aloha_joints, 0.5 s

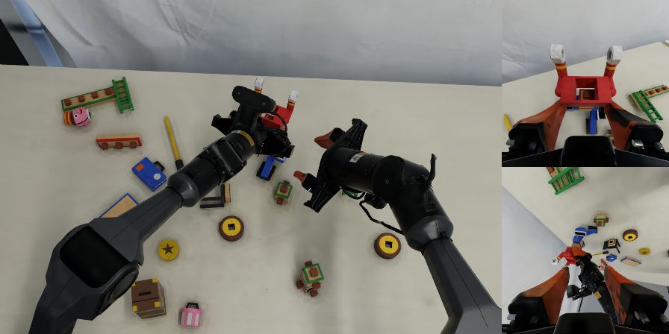R joints 6 94 -69 34 37 105, 394 -132 228, 52 45 -73, -83 48 -29, 63. L joints -40 129 -102 25 20 -34, 516 -45 137, 70 -31 -64, -40 -92 1, 67. Camera -17 -42 989, 46 2 -89, 4 -100 0
[-0.701, 2.256, -1.786, 0.431, 0.355, -0.589, 0.67, 0.099, 1.632, -1.196, 0.596, 0.649, 1.837, 0.63]

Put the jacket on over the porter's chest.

[-0.686, 2.278, -1.881, 0.238, 0.503, -0.400, 0.26, 0.099, 1.632, -1.196, 0.596, 0.649, 1.837, 0.64]
